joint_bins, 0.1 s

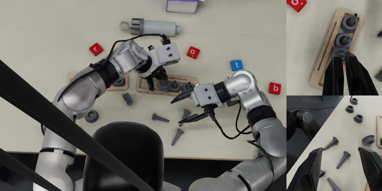R joints -63 -61 70 29 56 -34 85, 257 -98 114, -30 83 -46, 89 42 17, 49. L joints -99 16 -95 51 -73 34 -43, 374 -58 75, 12 -55 -83, -96 -28 5, 6. Camera -77 -31 955, 40 3 -91, 7 -100 0

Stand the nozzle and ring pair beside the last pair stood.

128 128 130 128 129 127 127 154 128 129 128 127 128 128 128 0
